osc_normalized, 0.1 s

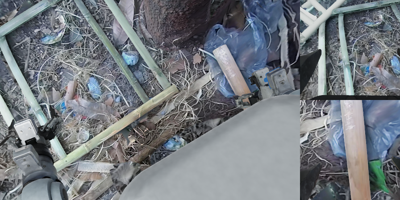R 185 -366 89, 42 -4 -91, -11 -99 -1, 101. L 416 214 237, 80 -12 -59, -14 -99 0, 101. Camera 102 37 1212, 18 -11 -98, -51 -86 0

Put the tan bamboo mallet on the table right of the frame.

[0.002, 0.006, 0.000, 0.000, 0.000, 0.000, -1.00, 0.000, 0.000, 0.000, 0.000, 0.000, 0.000, -1.00]
